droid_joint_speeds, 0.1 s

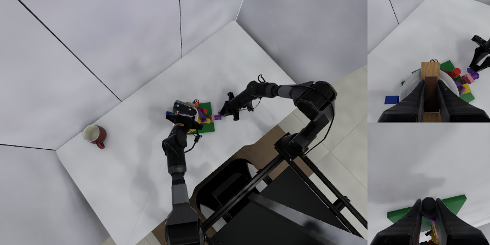R joints 6 110 -47 58 36 81, 304 -172 37, 10 52 -85, -82 53 22, 17. L joints -32 104 -79 -34 32 50, 387 -4 210, 37 -59 -71, -84 -54 1, 16. Camera 240 140 1022, 15 -12 -98, -63 -78 0

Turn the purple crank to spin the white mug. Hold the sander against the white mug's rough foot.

[0.04, 0.03, 0.05, -0.03, -0.01, 0.01, 0.98, 0.00, 0.00, 0.00, 0.00, 0.00, 0.00, 1.00]
